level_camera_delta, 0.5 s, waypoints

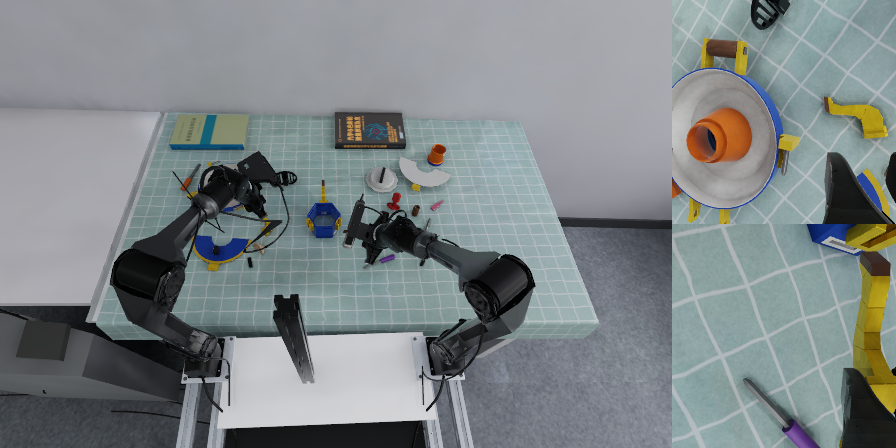R 105 869 485, -20 87 46, 31 -39 87, 18. L -208 797 567, 2 90 44, 57 35 -75, 27. Camera 968, 1 85 52, 100 -2 0

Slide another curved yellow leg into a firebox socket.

R492488527532493532482 L536517475481468470501
